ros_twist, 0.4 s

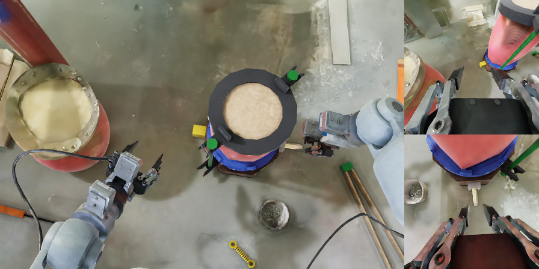R 434 -181 59, -1 32 -95, 100 3 0, 34. L 311 193 238, 76 -22 -60, -29 -96 -1, 62. Camera 133 39 1247, 23 4 -97, 18 -98 0

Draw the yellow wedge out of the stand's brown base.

right_twist: {linear: {x: 0.038, y: 0.006, z: 0.107}, angular: {x: 0.47, y: 0.01, z: -0.05}}
right_gripper: {position: 0.034}
left_twist: {linear: {x: 0.026, y: -0.017, z: -0.031}, angular: {x: 0.14, y: 0.13, z: -0.48}}
left_gripper: {position: 0.050}
